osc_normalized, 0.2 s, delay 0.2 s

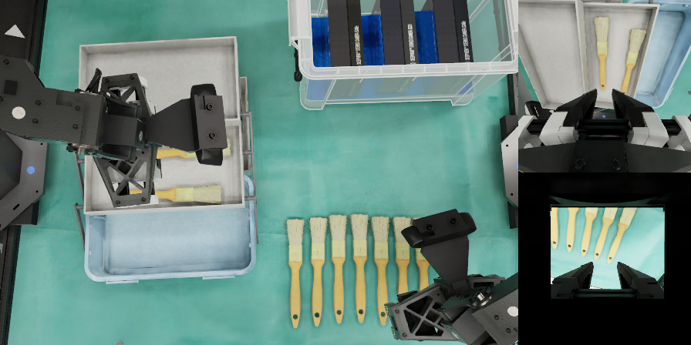R -205 -224 73, -1 4 -100, 26 -96 -4, 39. L -3 166 178, 11 -1 -99, -99 -12 -11, 24. Camera -150 0 799, 18 3 -98, 1 -100 -2

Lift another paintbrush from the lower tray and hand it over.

[0.024, 0.111, 0.067, 0.041, -0.009, 0.137, -0.23, 0.018, 0.002, -0.072, 0.019, -0.032, 0.001, 0.24]
